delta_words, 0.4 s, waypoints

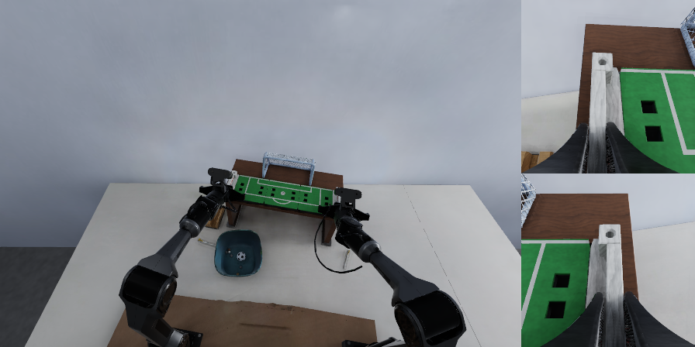R 294 742 507, 16 57 80, 98 0 -20, 12. L -117 743 586, 15 58 80, 98 2 -20, 12. Camera 987, 1 75 66, 100 -1 0

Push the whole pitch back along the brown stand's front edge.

R right 3 down 1 away 4 tipaway 0 close 4 L right 4 up 4 away 5 tipaway 1 tipright 1 close 4
